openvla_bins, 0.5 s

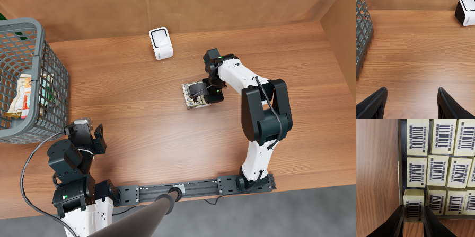R 127 -84 854, -11 35 93, -20 -92 33, 19. L -288 35 668, -8 -66 75, 99 -10 3, 51. Camera 824, -1 -32 -95

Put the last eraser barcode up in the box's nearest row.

128 128 128 128 128 128 79 128 128 128 128 128 128 129
